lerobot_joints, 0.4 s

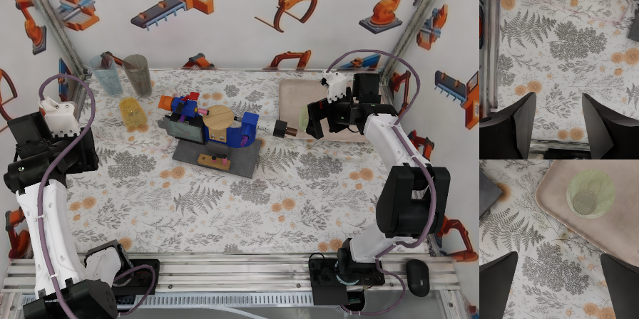R joints -1 91 69 -28 -24 -22, 404 -260 157, 59 39 -70, 50 -86 -5, 95. L joints 23 54 61 -53 12 14, 237 376 234, 71 6 -71, 9 -100 0, 52. Camera -172 7 954, 49 -2 -87, -1 -100 2
{"right_j1.pos": -1.5, "right_j2.pos": 91.3, "right_j3.pos": 69.3, "right_j4.pos": -28.1, "right_j5.pos": -24.0, "right_j6.pos": -22.0, "right_grip.pos": 100, "left_j1.pos": 23.3, "left_j2.pos": 54.2, "left_j3.pos": 61.2, "left_j4.pos": -53.4, "left_j5.pos": 11.6, "left_j6.pos": 14.2, "left_grip.pos": 54}

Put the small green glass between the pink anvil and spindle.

{"right_j1.pos": 4.8, "right_j2.pos": 97.6, "right_j3.pos": 71.0, "right_j4.pos": -18.1, "right_j5.pos": -3.1, "right_j6.pos": -1.8, "right_grip.pos": 100, "left_j1.pos": 23.3, "left_j2.pos": 54.2, "left_j3.pos": 61.2, "left_j4.pos": -53.4, "left_j5.pos": 11.6, "left_j6.pos": 14.2, "left_grip.pos": 55}
